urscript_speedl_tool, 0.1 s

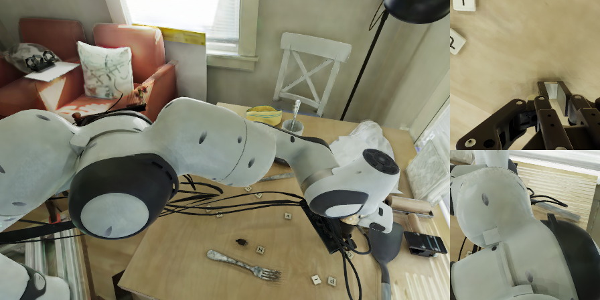R 294 670 308, 0 100 0, -31 0 95, 17. Camera 683, -1 70 72, 100 1 0

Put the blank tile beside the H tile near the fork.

speedl(in_tool([0.014, 0.002, -0.189, -0.01, 0.01, -0.07]), a=5)
rq_move(255)
